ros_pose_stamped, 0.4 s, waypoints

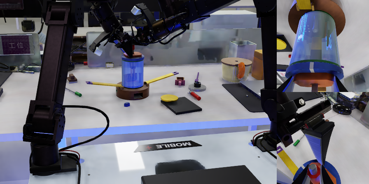R 414 20 191, 52 72 -46, 81 -59 1, 13. L 411 37 156, 9 -50 -86, 99 17 0, 50. Camera -726 238 437, 92 -19 -35, -20 -98 1
right_pose: {position: {x: 0.4139, y: 0.0196, z: 0.1907}, orientation: {x: -0.759, y: -0.389, z: -0.466, w: 0.235}}
right_gripper: {position: 0.0129}
left_pose: {position: {x: 0.4106, y: 0.0372, z: 0.1562}, orientation: {x: 0.623, y: 0.738, z: -0.167, w: 0.201}}
left_gripper: {position: 0.0497}

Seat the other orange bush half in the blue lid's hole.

right_pose: {position: {x: 0.4139, y: 0.0195, z: 0.1907}, orientation: {x: -0.759, y: -0.389, z: -0.466, w: 0.235}}
right_gripper: {position: 0.0000}
left_gripper: {position: 0.0629}
